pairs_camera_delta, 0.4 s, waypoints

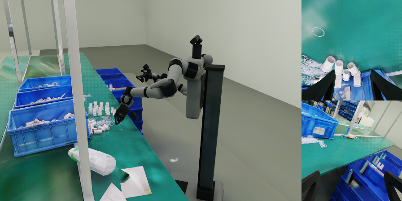R -97 -231 2328, -86 -17 48, 46 -66 59, 90. L -219 140 1760, -40 84 37, -16 34 -93, 48. Base. Camera 833, 0 -94 -34

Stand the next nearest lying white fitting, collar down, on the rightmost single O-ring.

R: position x=+0 y=+0 z=+0 grip=-1 | L: rotation rx=+0.0 ry=+0.0 rz=-0.1 grip=+1 | base forward=+16 left=+10 turn_left=-1.6
